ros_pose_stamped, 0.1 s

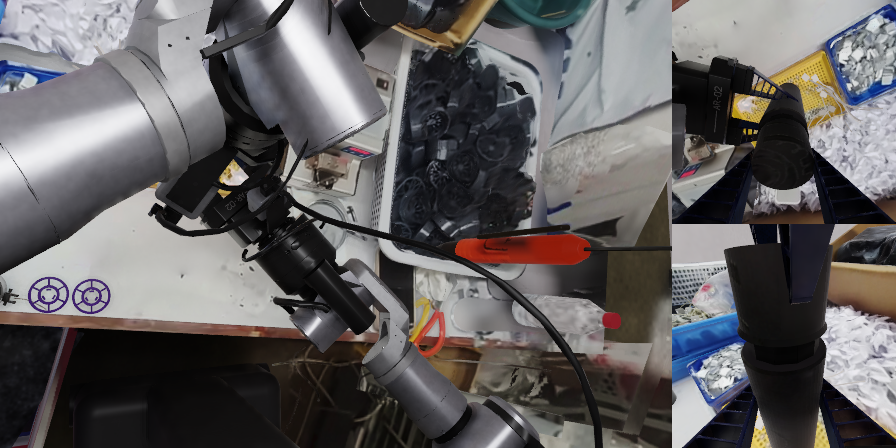R 448 79 136, 75 65 -9, 66 -75 0, 53. L 440 77 229, 0 0 -100, 53 85 0, 55. Camera 302 201 803, 5 -43 -90, -2 -90 43
right_pose: {position: {x: 0.4476, y: 0.0791, z: 0.1360}, orientation: {x: -0.691, y: -0.259, z: -0.632, w: 0.236}}
right_gripper: {position: 0.0533}
left_pose: {position: {x: 0.4395, y: 0.0765, z: 0.2295}, orientation: {x: 0.274, y: 0.962, z: 0.001, w: 0.001}}
left_gripper: {position: 0.0551}

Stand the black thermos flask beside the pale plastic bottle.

right_pose: {position: {x: 0.4476, y: 0.0792, z: 0.1360}, orientation: {x: -0.691, y: -0.258, z: -0.633, w: 0.237}}
right_gripper: {position: 0.0117}
left_pose: {position: {x: 0.4395, y: 0.0765, z: 0.2246}, orientation: {x: 0.275, y: 0.962, z: 0.000, w: 0.001}}
left_gripper: {position: 0.0144}
